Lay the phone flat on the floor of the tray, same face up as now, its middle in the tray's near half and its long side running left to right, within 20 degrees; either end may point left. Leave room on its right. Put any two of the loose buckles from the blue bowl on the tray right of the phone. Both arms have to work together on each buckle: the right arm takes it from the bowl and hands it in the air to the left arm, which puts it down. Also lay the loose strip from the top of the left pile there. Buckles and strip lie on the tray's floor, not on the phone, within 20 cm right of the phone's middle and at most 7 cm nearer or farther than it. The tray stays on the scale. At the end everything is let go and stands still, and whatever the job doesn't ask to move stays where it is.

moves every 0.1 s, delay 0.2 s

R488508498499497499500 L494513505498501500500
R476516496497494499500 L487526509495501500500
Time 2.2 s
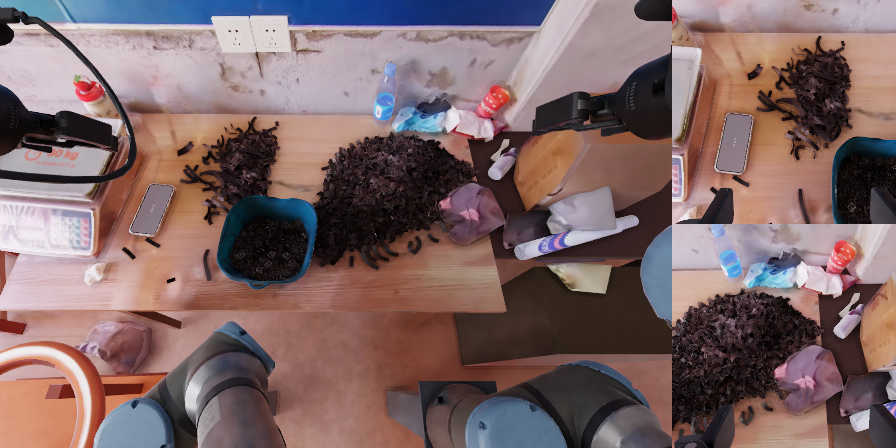C564 R580586327500587550600501500087 L416592324502589546600498500087

R458530493495489498500 L477546516491502501500
R449536492494486498500 L473556519489503501500
R442542491494484497500 L470564522488503501500
R442541491494484497500 L469564522488503501500
R441541491494485497500 L469564522488503502500
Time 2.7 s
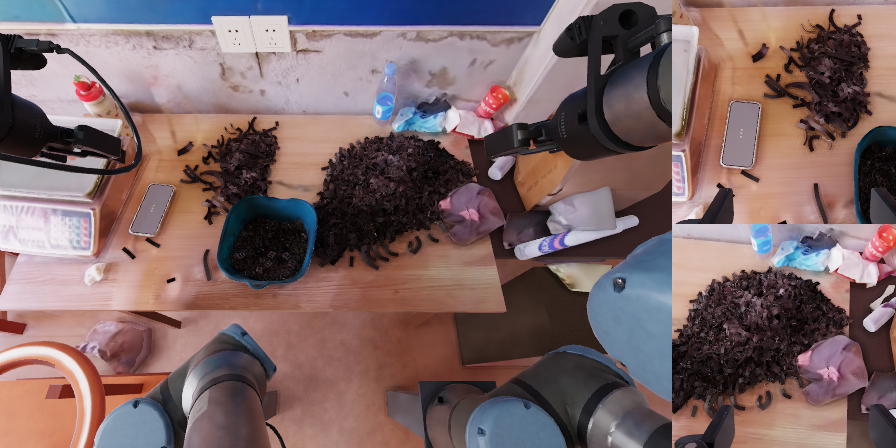C564 R562598325494590543599498516087 L406611331502594534600499497087

R441541491493485497500 L469563521488504501500
R440542491493484497500 L471564521488504501500
R440542491493484497500 L472565520488503501500
R440542491493484497500 L476567518488503502500
R441542491493484497500 L478569515488503501500
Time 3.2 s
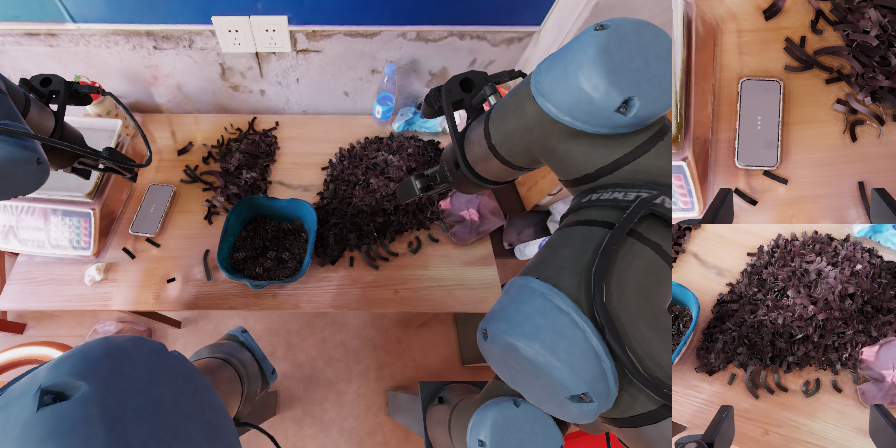C564 R535617321489594531591497541087 L393640341502599516600500492087

R441542491493484497500 L485569510491503501500
R441542491494484497500 L489569508493502501500
R443541491494485497500 L495555503495501501500
R446539491494485497500 L498542501495501500500
R459530493495489498500 L500520499
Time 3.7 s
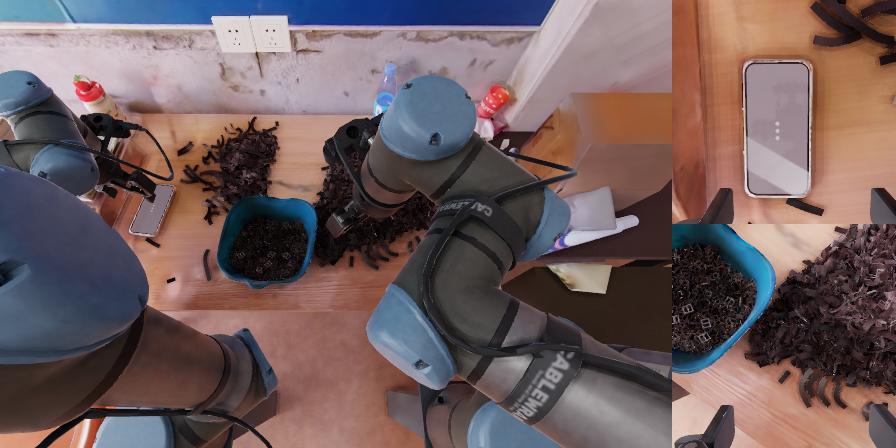C564 R508635317488597519578498562087 L386670345500600502599500488087

R470520495496492499500 L500510500
R486508498498497500500
R493503499
hold
hold
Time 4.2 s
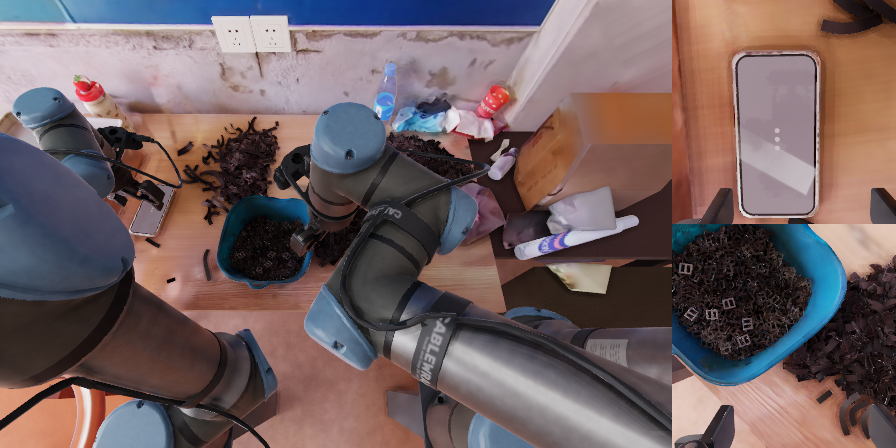C564 R496644315488599512571500570087 L386675345500600500599500488087

hold
L497509507501500501500
L493519514
L492525517501500502500
L492524515
L496519509
L498516505
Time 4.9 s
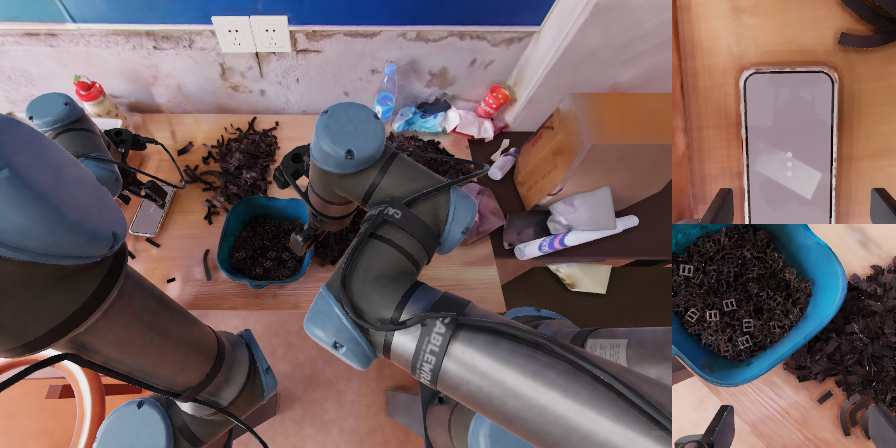C564 R496644315488599512571500570087 L383683350498600501599502487087

L500513501
L501514500
L501514499
L501514499
L501509499
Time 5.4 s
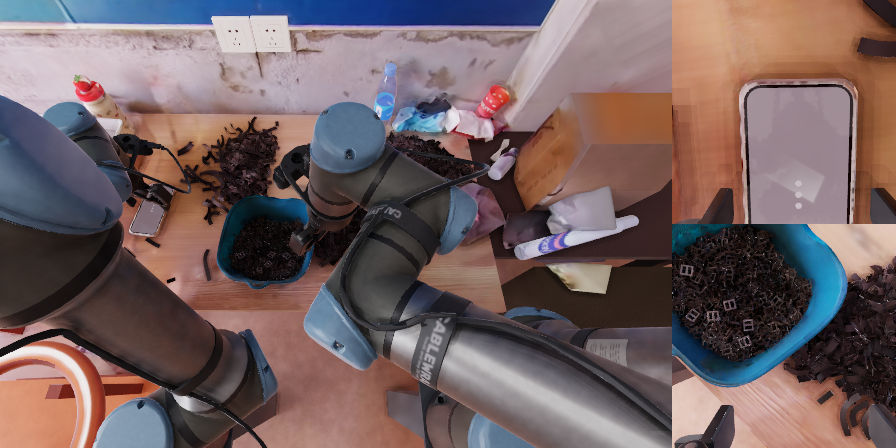C564 R496644315488599512571500570087 L383689352498600501599502487087

L500504500
hold
hold
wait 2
L500500499500500501460
L500499499500500501460
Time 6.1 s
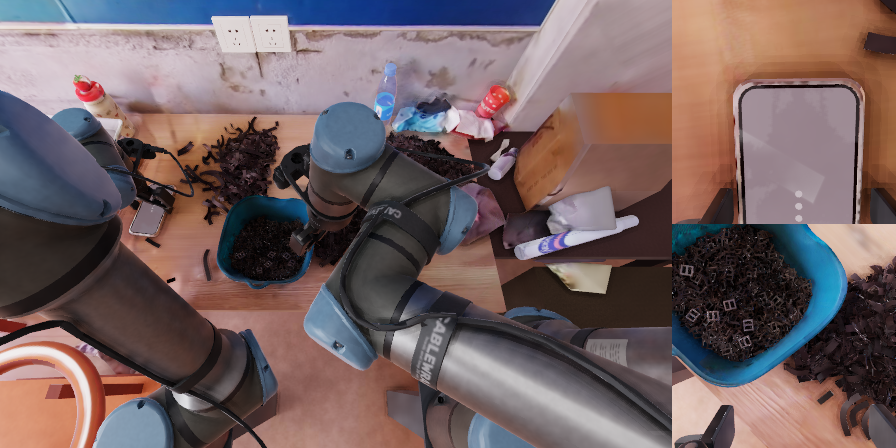C564 R496644315488599512571500570087 L383692352498600501599502487087

L501499500500500501460
L501498500500500500460
L500498500500500500460
L499498500500500500460
L499484501
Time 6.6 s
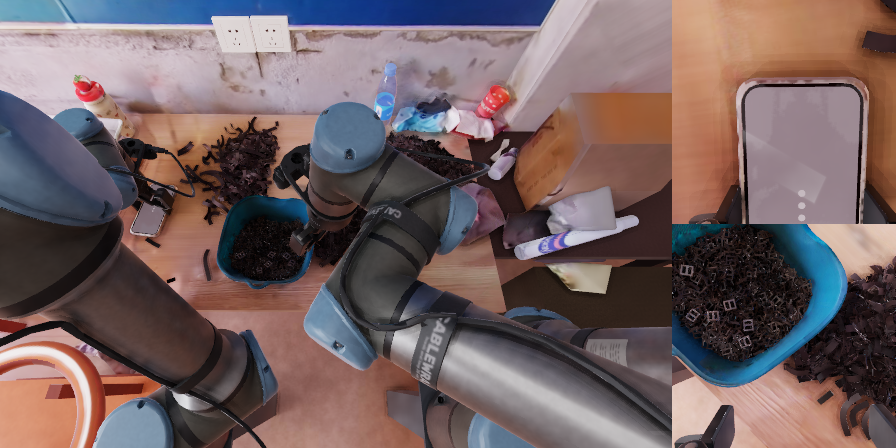C564 R496644315488599512571500570087 L383691351497600500599503487076

L500469501
L500446501
L500435500
L497427501
L495427502
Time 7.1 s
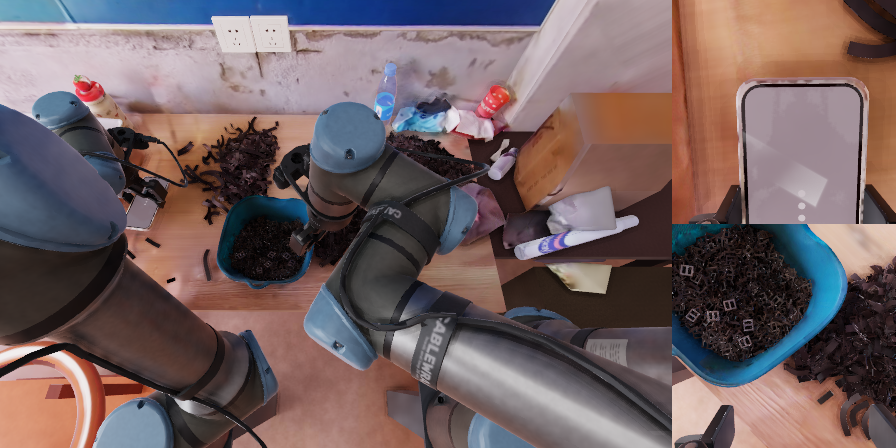C564 R496644315488599512571500570087 L383676351498600500599502487076

R496501501500493499494 L484432505500499500490
R491501501500486498494 L474436507500497500490
R485503502500475497484 L464454508500483500490
R482505502500469497489 L461467509501471500490
R480507502500465496478 L455484510501462500490
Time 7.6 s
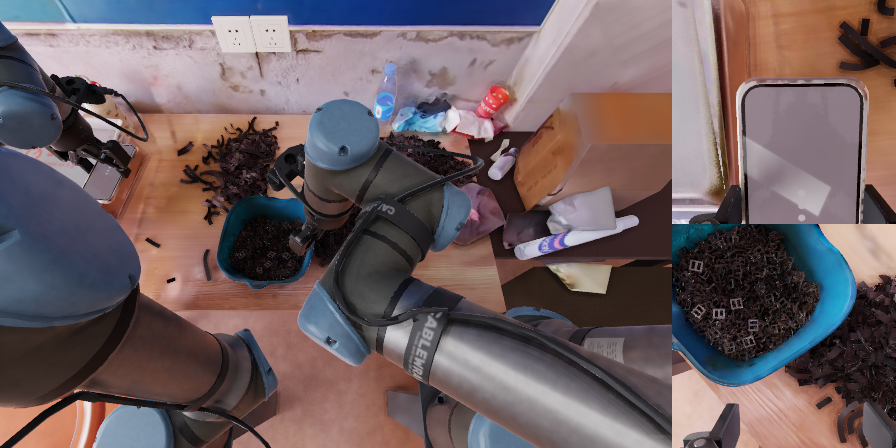C564 R493644315488599510560499580081 L375646354498600500600502493076

R480507502500464496488 L450489512501462500490
R481508502500464495477 L443498514500461499490
R482508502500463496488 L439501515501461499490
R483509502500463495478 L437504516501461499490
R483509502500463496488 L437504515501462500490
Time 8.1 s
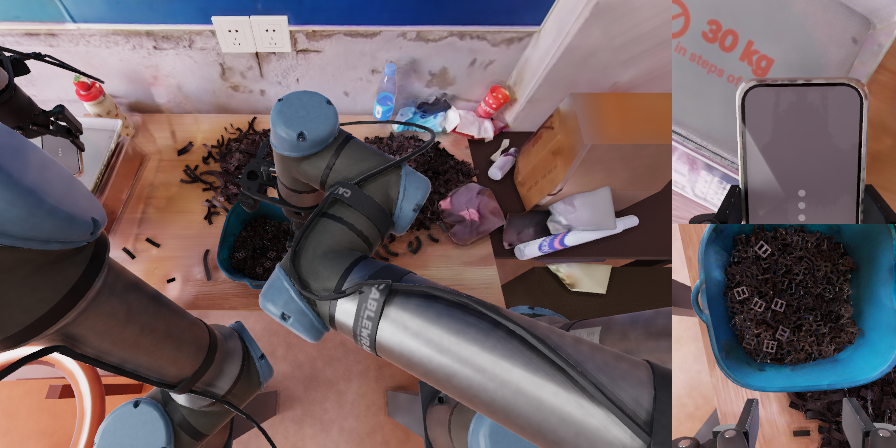C564 R484647317490599504507497600048 L351642360498600499586502552076

R484511502500463495477 L436504516500461499490
R485511502500464496488 L437504515500462499490
R479519503500463495488 L439505515501461499490
R473526504500463495500 L442507514501462500490
R472535504500465495500 L453516512500470500490
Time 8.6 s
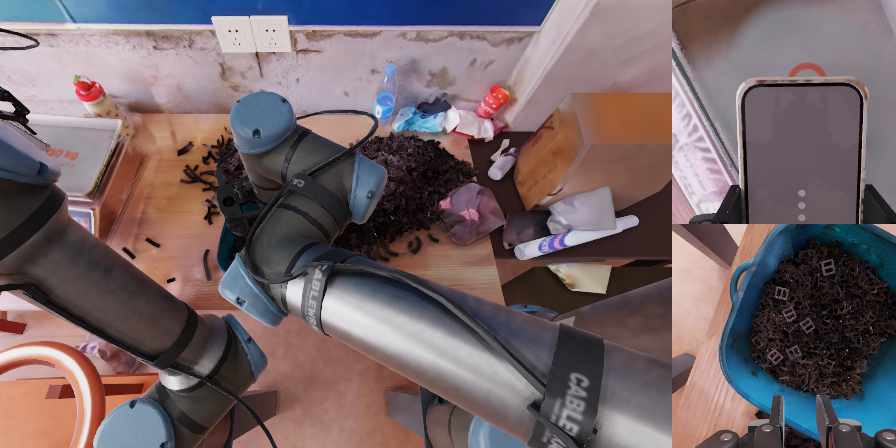C564 R476652317495600500450498587024 L323644367500600500540501592076

R476537504500467496500 L463523509500479500490
R484531503500475497500 L481536505500490499490
R489523502500481498500 L490541502501496500490
R496512501500491499500 L499536501
R499506500500496499500 L500525499
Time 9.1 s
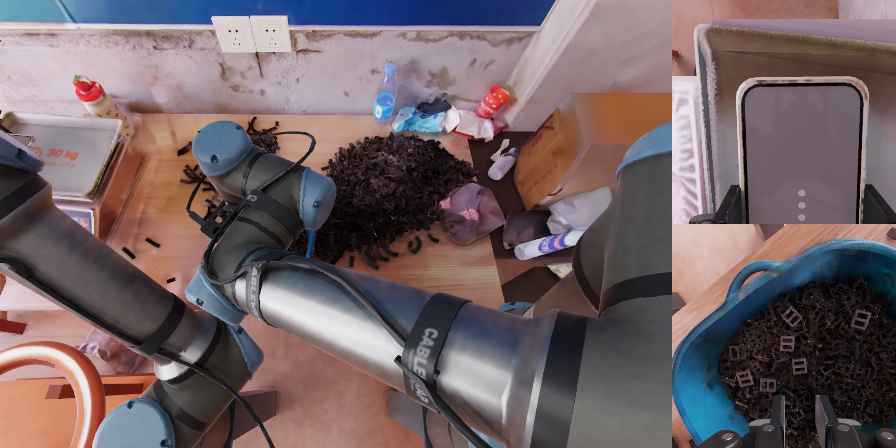C564 R466666319502600499417502555023 L308656371500600500510500599076

L500516500
L500514500
L500508500
L500504500
hold
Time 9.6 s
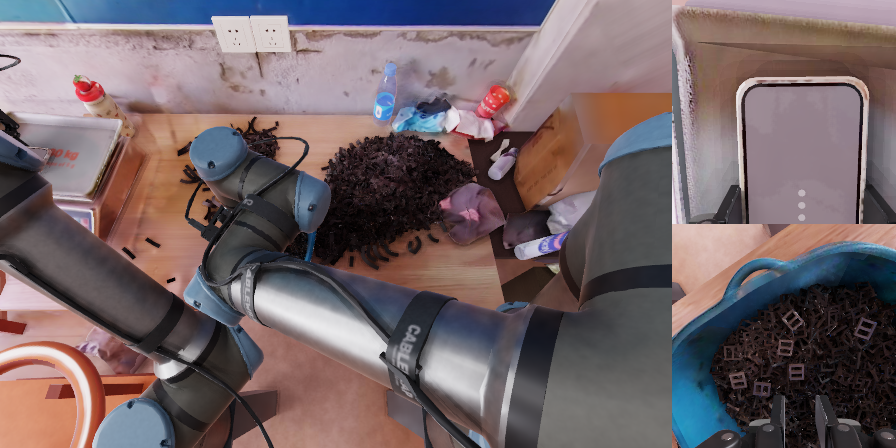C564 R466667319502600499415502552023 L308664371500600500511500599076

hold
hold
hold
R500513501499499504500 L500499500500500500514
R501525501497498507500 L500499500500500500512
R501529500497498507500 L500499500500500500512
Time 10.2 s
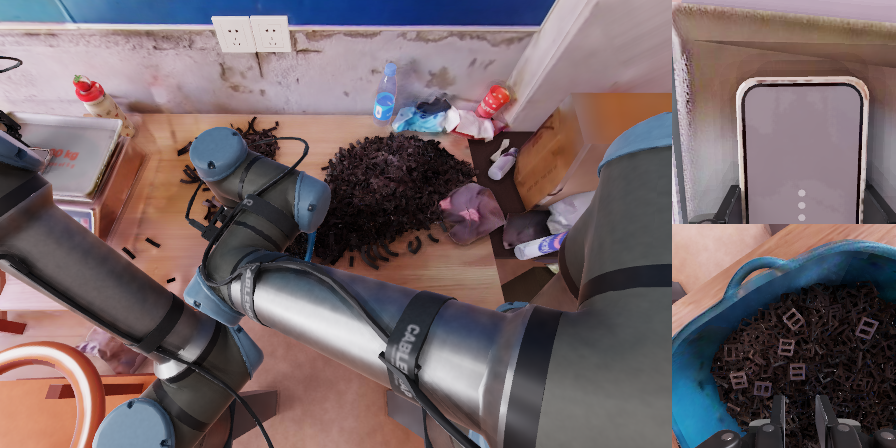C564 R466668319502600499415502552023 L308664371500600500511500599076

R501521499498499503500 L500499500500500500509
R500515499
R500514499
R500509500 L501486500
R500505500 L500471500
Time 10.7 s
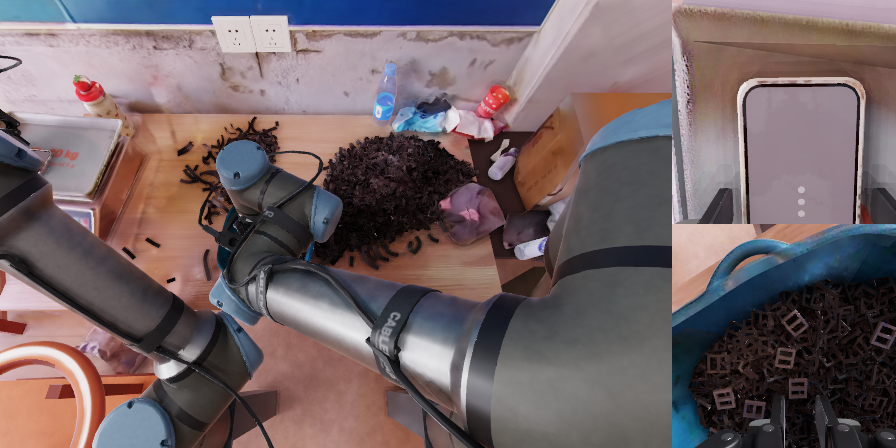C564 R466678319496600496414498551023 L308664371500600500511500599088

L500452500
L500444500
L500450500
L500461500
L500481500
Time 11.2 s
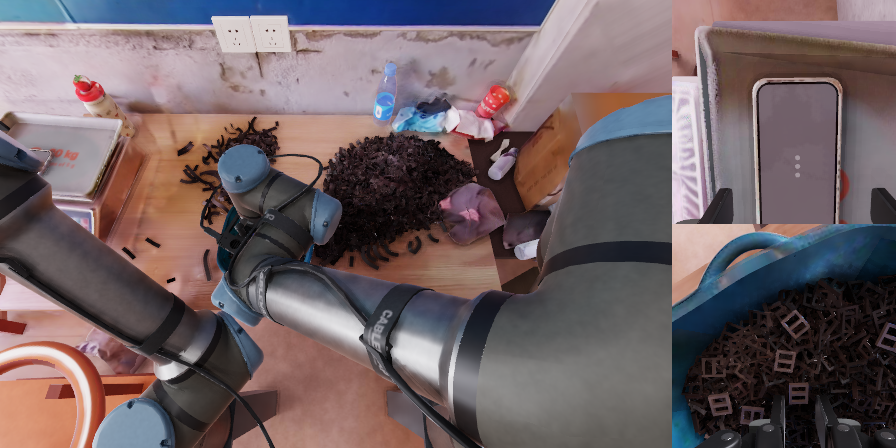C564 R466679319496600496414498551023 L308645371500600500511500599088

L500491500
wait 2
R501500499
R501500498
R501500499500500500476
R500499500500500501476
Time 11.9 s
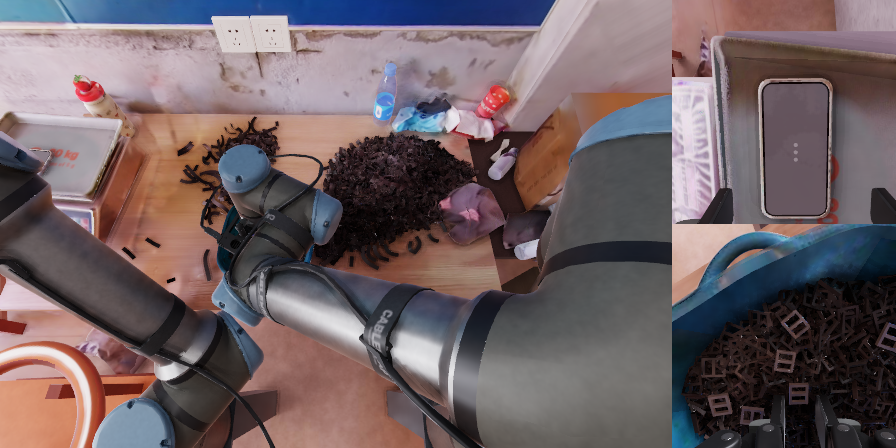C564 R466679319496600496414498551023 L308641371500600500511500599088

R500498500500500501478
R500499500500500500489
R501499500500500500489
R500499501500500500489
R499483501
